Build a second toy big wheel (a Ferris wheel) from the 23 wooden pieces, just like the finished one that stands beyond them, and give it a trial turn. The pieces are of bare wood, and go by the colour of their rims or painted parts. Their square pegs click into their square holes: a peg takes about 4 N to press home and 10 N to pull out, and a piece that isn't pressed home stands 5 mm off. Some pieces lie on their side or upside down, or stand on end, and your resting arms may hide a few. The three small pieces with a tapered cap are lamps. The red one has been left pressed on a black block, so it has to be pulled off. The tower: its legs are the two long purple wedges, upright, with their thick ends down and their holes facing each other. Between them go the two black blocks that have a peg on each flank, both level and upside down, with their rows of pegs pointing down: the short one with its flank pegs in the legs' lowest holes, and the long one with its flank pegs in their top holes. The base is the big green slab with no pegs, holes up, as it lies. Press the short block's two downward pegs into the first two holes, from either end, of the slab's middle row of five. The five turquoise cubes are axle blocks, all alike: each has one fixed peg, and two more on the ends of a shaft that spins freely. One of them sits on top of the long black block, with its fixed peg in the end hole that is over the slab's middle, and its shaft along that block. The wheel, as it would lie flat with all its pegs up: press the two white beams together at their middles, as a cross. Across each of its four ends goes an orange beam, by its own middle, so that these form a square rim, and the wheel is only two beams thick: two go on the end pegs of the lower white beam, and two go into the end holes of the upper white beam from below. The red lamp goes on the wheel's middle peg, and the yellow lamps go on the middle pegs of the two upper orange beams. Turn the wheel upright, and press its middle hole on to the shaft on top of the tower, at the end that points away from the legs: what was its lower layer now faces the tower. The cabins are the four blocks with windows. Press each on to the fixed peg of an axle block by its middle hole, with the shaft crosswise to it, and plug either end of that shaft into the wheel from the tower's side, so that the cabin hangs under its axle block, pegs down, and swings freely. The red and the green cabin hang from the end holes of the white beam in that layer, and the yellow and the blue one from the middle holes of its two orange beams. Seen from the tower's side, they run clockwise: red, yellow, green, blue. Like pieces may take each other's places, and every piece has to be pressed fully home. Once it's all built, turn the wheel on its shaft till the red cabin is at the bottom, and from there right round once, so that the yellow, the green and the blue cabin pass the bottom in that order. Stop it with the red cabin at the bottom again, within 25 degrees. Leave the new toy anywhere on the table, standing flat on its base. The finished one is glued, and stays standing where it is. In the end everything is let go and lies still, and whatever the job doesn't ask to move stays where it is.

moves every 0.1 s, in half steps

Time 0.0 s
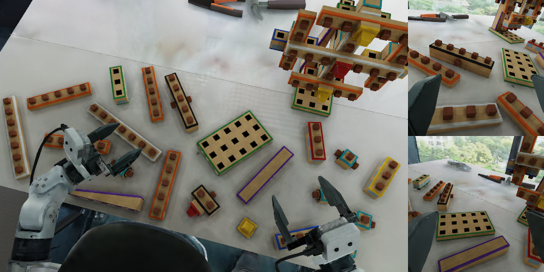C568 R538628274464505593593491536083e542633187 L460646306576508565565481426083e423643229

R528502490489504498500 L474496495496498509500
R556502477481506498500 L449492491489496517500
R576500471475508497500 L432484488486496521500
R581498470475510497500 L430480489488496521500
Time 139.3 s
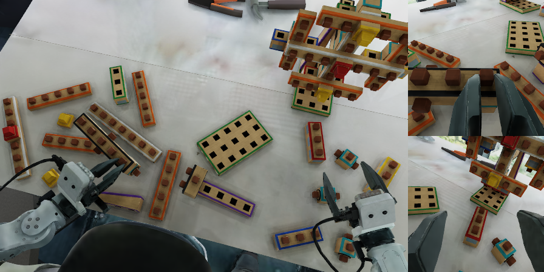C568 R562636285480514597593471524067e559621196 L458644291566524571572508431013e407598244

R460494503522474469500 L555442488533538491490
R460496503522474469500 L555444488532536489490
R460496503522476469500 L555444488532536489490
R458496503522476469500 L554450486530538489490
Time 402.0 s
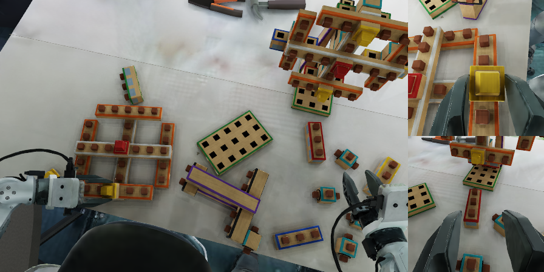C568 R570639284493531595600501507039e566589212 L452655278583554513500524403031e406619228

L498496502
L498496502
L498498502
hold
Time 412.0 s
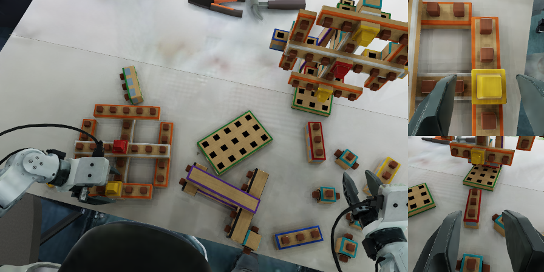C568 R570639284493531595600501507039e566589212 L453660281564577496495498400055e405609242

L453458500499498504500
L447458510509508512500
L452470523521518520500
L451494519523526528500
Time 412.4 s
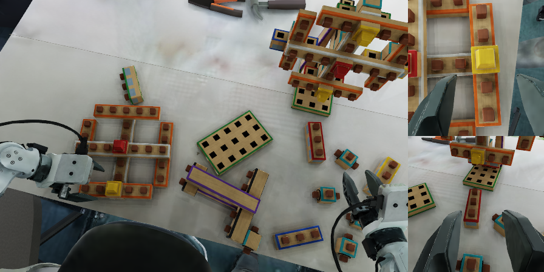C568 R570639284493531595600501507039e566589212 L445654281558581496488503401055e405605239

L449508511521524530500
L451512509521524532500
L451512509520524533500
L449510509518524533500
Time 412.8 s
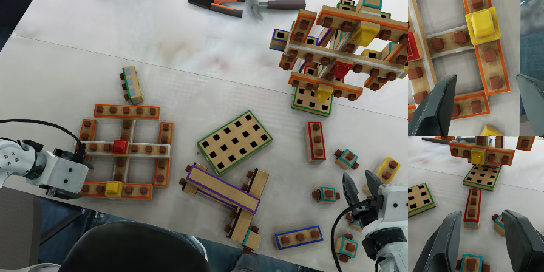C568 R570639284493531595600501507039e566589212 L438655283542591498471512405055e405604239

L447510510518524535500
L444508508516524535500
L443508509515524538500
L441506509513524538500
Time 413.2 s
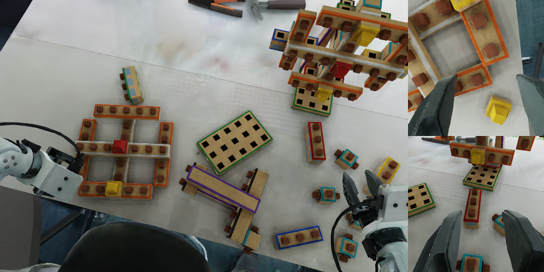C568 R570639284493531595600501507039e566589212 L431657284526597502455514412055e405604239

L438504508511524539500
L440502507510520537500
L446502506509516533500
L454502506508512527500
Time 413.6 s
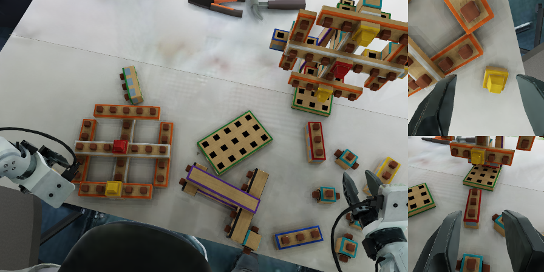C568 R570639284493531595600501507039e566589212 L422657285504600507440508421055e405603239

L468502503504506518500e500490500
L474502502503504514500e500490500
L476500503503504514500
L475500508505506513500
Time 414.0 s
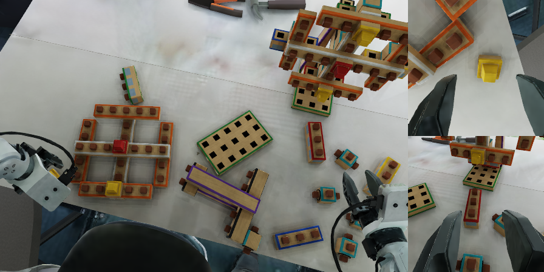C568 R570639284493531595600501507039e566589212 L418657285497600508436504424055e405601238

L474502504503506514500
L472502502503506514500
L474502502505504513500
L480502502504500509500
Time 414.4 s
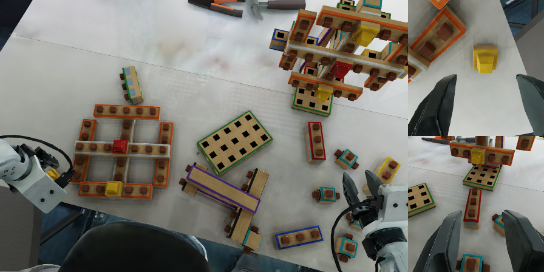C568 R570639284493531595600501507039e566589212 L415657285490599511431501428055e405601238

L486502501501498506500
L492502500
L491502498
L491502498
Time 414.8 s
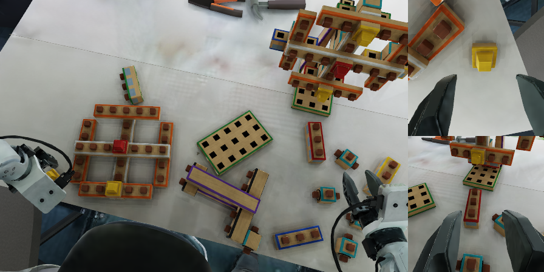C568 R570639284493531595600501507039e566589212 L415657285489599511430500428055e405601238

L491502498
L492502500
L496502499
L496502499
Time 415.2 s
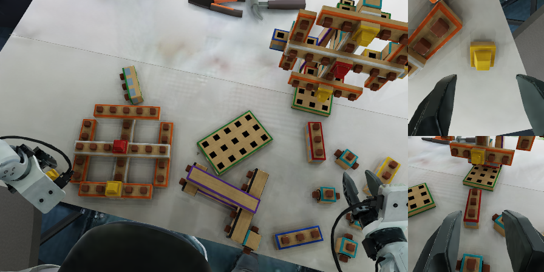C568 R570639284493531595600501507039e566589212 L414657285488599511431500428055e405601238

hold
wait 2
L497520503
L495536507
L494542510
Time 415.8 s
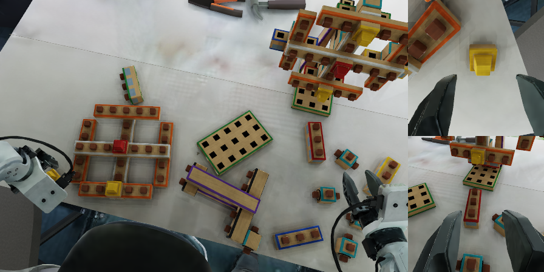C568 R570639284493531595600501507039e566589212 L414661286488599511431500427055e405601240

L493536508500498500500
L493530506
L495526503
L497520503
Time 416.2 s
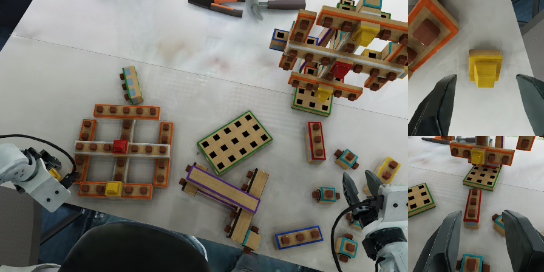C568 R570639284493531595600501507039e566589212 L412666287488599511432500427055e407598243

L498518502
L498516502
L498518502
L498516500
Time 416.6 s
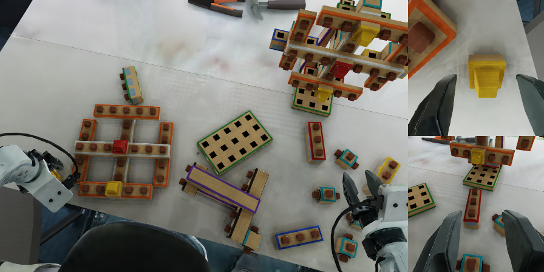C568 R570639284493531595600501507039e566589212 L412669288488599511431500427055e408596247

L498508500
L498504500
L500500500500498500460
L500500500500498500460
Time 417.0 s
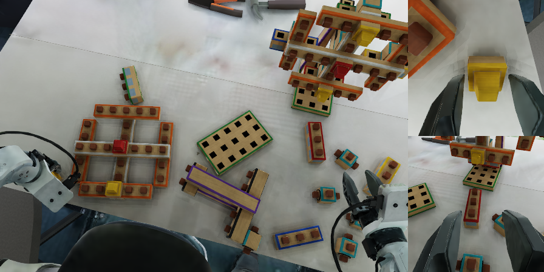C568 R570639284493531595600501507039e566589212 L412670288488599511432500427035e409594248

L500500500500500500460
L500500502500502500470
L500500500500500500470
L500500500500500500470
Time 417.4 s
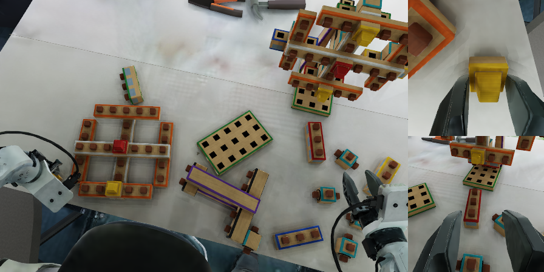C568 R570639284493531595600501507039e566589212 L412670288488599511432500427030e409594248

hold
hold
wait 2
L501476506502496500490
L501452512506492499490
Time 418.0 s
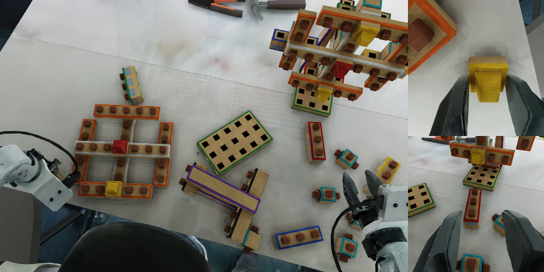C568 R570639283493531595600501507039e566589212 L412668288489599511435501424030e408596246

L503452532516486497490
L501458551522480497490
L503472561525470492490
L505478558525466490490
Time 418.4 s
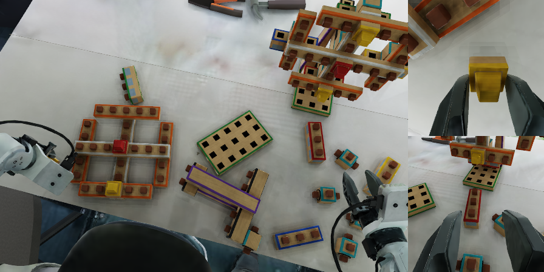C568 R570639283493531595600501507039e566589212 L413662296490597522444512418030e407598245

L504482554525464490490
L506484554524462489490
L521484557519462485490
L531488555515460482490e494572520
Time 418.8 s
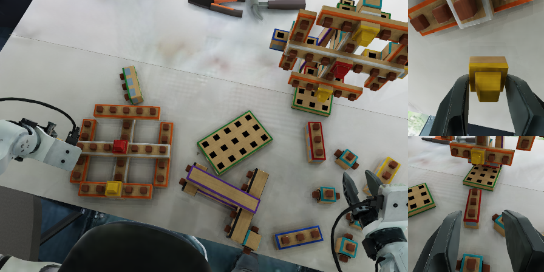C568 R570639283493531595600501507039e566589212 L414658305489594531459524412030e412590251

L554490558511464477490e475638510
L578444595528470471490e467660499
L568422606533482480490e473638500
L568426595528482479490e484636512
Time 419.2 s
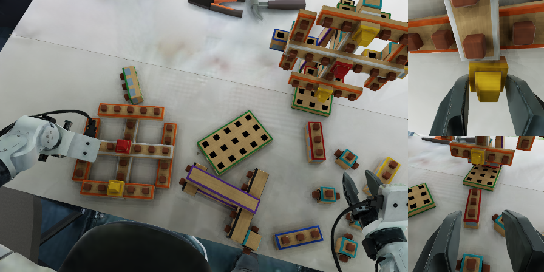C568 R570639283493531595600501507039e566589212 L423665307491597522477519405030e414597257

L574424594526482478490e495624526
L576418594525480476490e509602541
L558440569512478481490e515584550
L547502520486482485490e514606546
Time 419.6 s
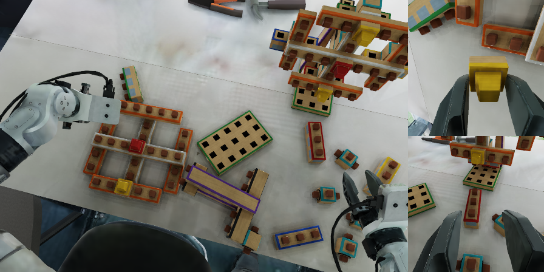C568 R570639283493531595600501507039e566589212 L438650323504592538485538409030e418598262

L541530507475482491490e517632549
L552512523480486492490e523640556
L568494540484488491490e533638564
L576490547485488489490e536634570
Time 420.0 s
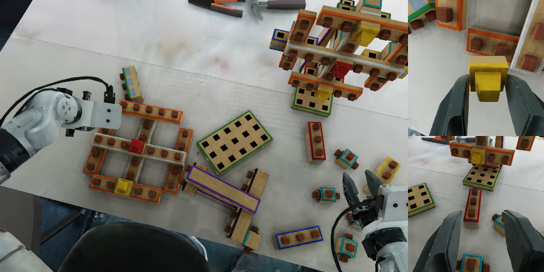C568 R570639283493531595600501507039e566589212 L438655319506594533491533406030e419597263

L581496550483488489490e541636573
L580504548481486490490e546638576
L578512548478486493490e548638579
L581514550478486493490e551638581
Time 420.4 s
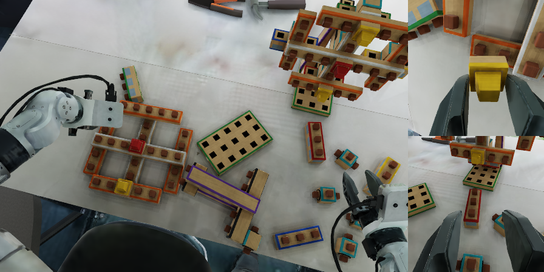C568 R570639283493531595600501507039e566589212 L440654320509593535493535407030e419597263

L585518553477486491490e555640584
L590524554477486491490e558640587
L596528555475486489490e563640589
L596528555475486489490e563640590
L596530555475486489490e563640590
L598530554475486489490e563640590
L598530554475486489490e563640590
L598530554475486489490e563640590
L598530554475486489490e563640590
L598530554475486489490e563640590
L598530554475486489490e563640590
L598530554475486489490e563640590
L598530554475486489490e563640590
L598532554475486489490e563640590
L598530554475486489490e563640590
L598530554475486489490e563640590
L598532554475486489490e563640590
L598530554475486489490e563640590
L598530554475486489490e563640590
L598530554475486489490e563640590
L598532554475486489490e563640590
L598530554475486489490e563640590
L598530554475486489490e563640590
L598530554475486489490e563640590
L598532554475486489490e563640590
L598532554475486489490e563640590
L598530554475486489490e563640590
L598532554475486489490e563640590
L598532554475486489490e563640590
L498498500500500500490e500500500
L494496501500498502490e500498498
L486490503503498503490e500494498
L474486504504496507490e497490495
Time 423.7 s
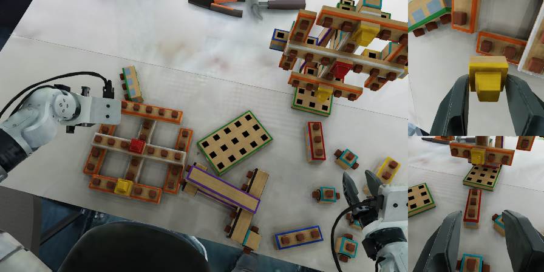C568 R570639283493531595600501507039e566589212 L438651321508592537493538408030e418596262

L466486501502494510490e496488493
L459484501503492512490e496488493
L451478501503490514490e494486491
L441476501503486514490e493486487
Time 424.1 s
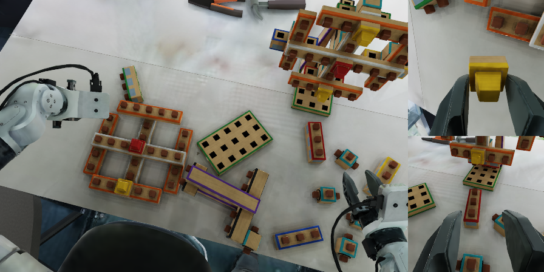C568 R570639283493531595600501507039e566589212 L432646323501591542496542409030e417593260

L436474498503484514490e493486485
L429472495503482514490e490486484
L424472490503480514490e487488480
L421476485501478512490e487490478
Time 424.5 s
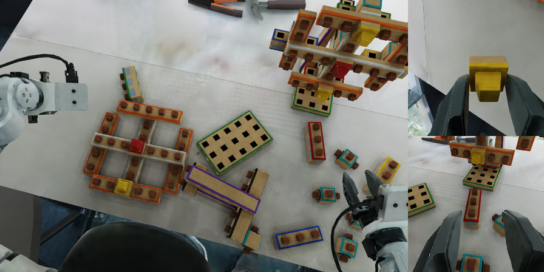C568 R570639283493531595600501507039e566589212 L422639323493589546501546411030e415591257

L420478481500476510490e487492478
L421480477502476508490e487496476
L424488472499474506490e485500477
L428498469498474502490e485504477
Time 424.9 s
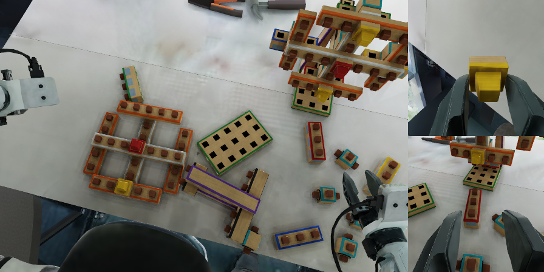C568 R570639283493531595600501507039e566589212 L408633320483586547516550415030e412591251

L438504469496476501490e487508480
L442508468497476497490e485514481
L455514471496478493490e486518485
L466524475495480489490e487526488
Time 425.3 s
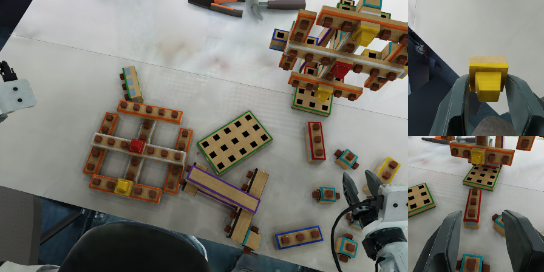C568 R570639283493531595600501507039e566589212 L399633316481586547530551419030e409593248

L480540474491484486490e489534494
L487564468484486483490e489542498
L494582464475490489490e493540506
L508576474475494489490e498534511
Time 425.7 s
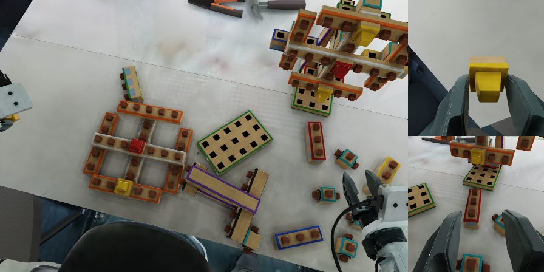C568 R570639284493531595600501507039e566589212 L399641314491590544543543420030e407600248

L524560489481498488490e502532518
L536558494481504488490e505530521
L545554498481508490490e508528525
L552546505484510491490e511524530
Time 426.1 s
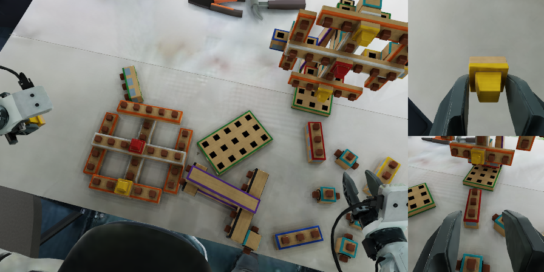C568 R570639284493531595600501507039e566589212 L407648315503592538545533417030e408606251

L559538509484514493490e516520533
L564532510485516497490e518516535
L566526510485518499490e520512536
L564518510488520503490e522506536
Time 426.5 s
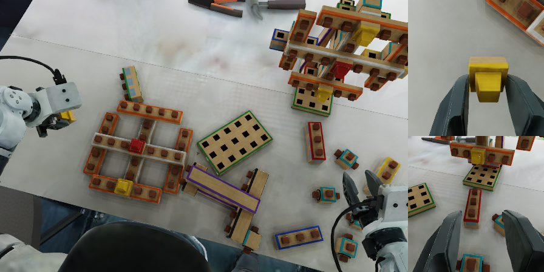C568 R570639284493531595600501507039e566589212 L424653320515594532536525410030e412611259

L562510511489522505490e525500538
L560504511492522508490e524496536
L556498510494520510490e526492535
L549496510494520511490e525488531
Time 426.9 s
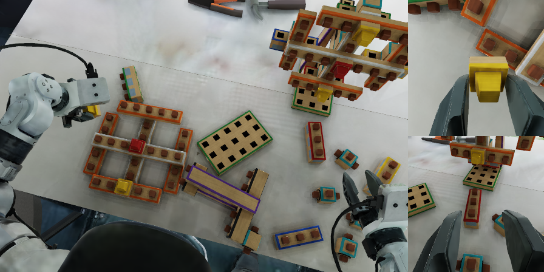C568 R570639284493531595600501507039e566589212 L438652324519594527522523405030e417610266

L545490508497518513490e525486529
L539488508497518515490e524484527
L532488505499514515490e521484522
L526486507499514515490e521484520
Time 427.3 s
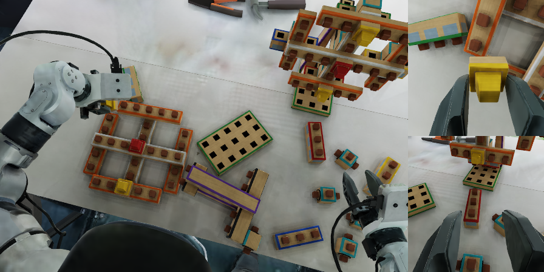C568 R570639284493531595600501507039e566589212 L448649326517595525509524403030e422608272

L520488506501510512490e518484515
L515488505501510512490e515486513
L507490503500506510490e510486508
L502492502500504510490e508490507
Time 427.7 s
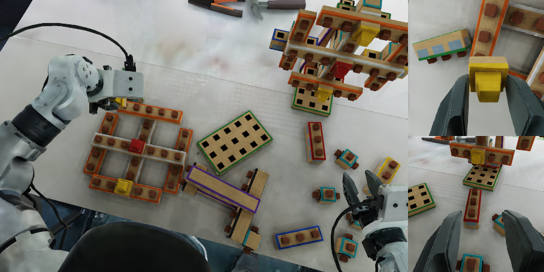C568 R570639284493531595600501507039e566589212 L452646327514596525501525403030e425606274

L496494501502500508490e502492502
L492496502e500496500
L490496502
L490496502
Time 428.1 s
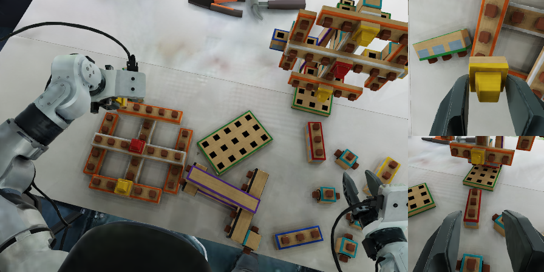C568 R570639284493531595600501507039e566589212 L453646327512596525500525403030e426605275

L492496502
L492496500
L492496500
L496498499
